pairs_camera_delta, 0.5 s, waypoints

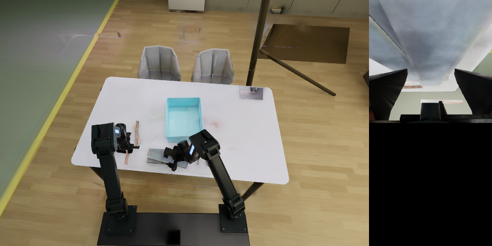R -100 231 1265, -69 24 68, -24 82 -53, 67. L -356 186 1238, -1 55 84, -100 -6 2, 21. Camera 1216, 0 -54 -84

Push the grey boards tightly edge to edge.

R: position x=-2 y=-1 z=-1 rotation rx=-0.4 ry=-0.2 rz=-0.1 grip=+1 | L: position x=+0 y=+0 z=-1 rotation rx=+0.1 ry=+0.0 rz=+0.2 grip=-21
